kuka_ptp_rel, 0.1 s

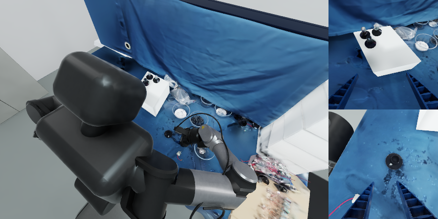R joints -48 -64 68 -91 72 -50 3, 312 -136 84, -11 56 -82, 96 28 6, 47. L joints 23 27 29 -142 -122 -65 -76, 335 322 255, 79 -19 -58, -24 -97 0, 101. Camera -14 -255 945, 45 32 -83, 58 -81 0

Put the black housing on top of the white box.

R: PTP_REL {A1 -0.46, A2 1.24, A3 2.28, A4 1.25, A5 -3.93, A6 3.54, A7 -0.38}
R: GRIP(48.3)
